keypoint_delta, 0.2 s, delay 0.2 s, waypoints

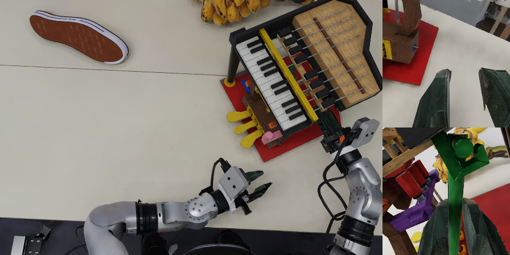R 282 786 297, -42 -1 91, 80 48 38, 12. L 164 850 155, 88 18 44, 47 -24 -85, 27. Camera 933, 0 95 31, 100 0 0

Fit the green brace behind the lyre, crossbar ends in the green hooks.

R501502500508509504489497495 L500498500502503498497505505
